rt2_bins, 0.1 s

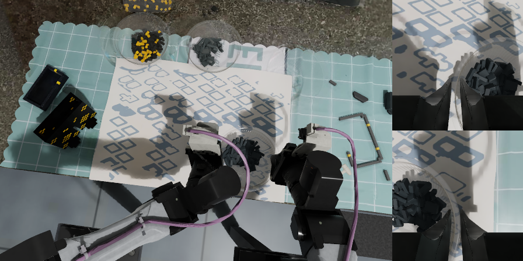R 274 -190 77, 72 14 -68, -1 -98 -21, 11. L 280 -36 81, 85 -15 -51, -1 -96 27, 11. Camera 157 -1 771, 23 3 -97, 12 -99 0

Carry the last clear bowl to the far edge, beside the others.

0 128 128 128 128 128 128 255 127 128 128 128 128 128 255
